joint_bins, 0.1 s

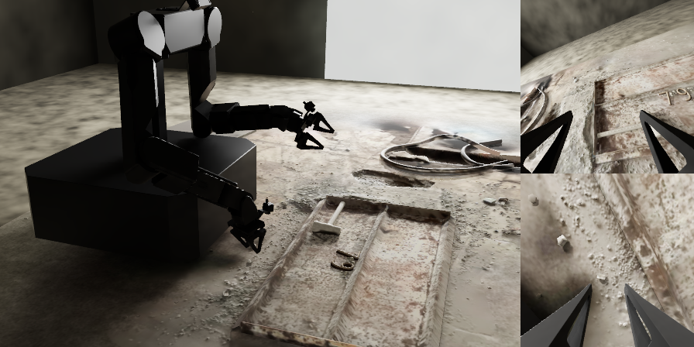R joints -25 35 70 -76 -33 12 43, 329 -163 60, 14 23 -96, 87 -49 1, 47. L joints -4 -11 -5 105 -6 -2 -33, 442 233 296, 93 2 -37, -10 -95 -30, 99. Camera 911 -1661 879, -33 88 -34, 94 35 0

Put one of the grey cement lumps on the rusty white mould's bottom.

128 128 128 128 128 128 128 123 128 128 128 128 128 128 128 252
